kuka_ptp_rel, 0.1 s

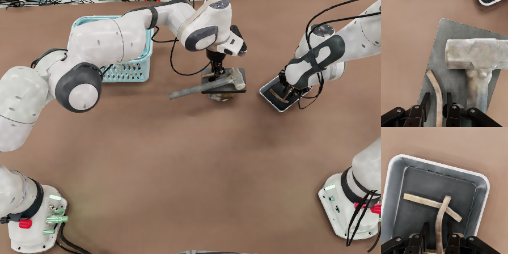R joints 15 13 0 -149 2 163 53, 426 -417 21, 1 0 -100, -64 -77 -1, 28. L joints -43 59 -21 -56 19 115 15, 475 -111 106, 3 -6 -100, -97 -25 -1, 29. Camera -245 9 1071, 45 -1 -89, -4 -100 -1

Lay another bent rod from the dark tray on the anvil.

R: GRIP(28.3)
L: GRIP(28.2)
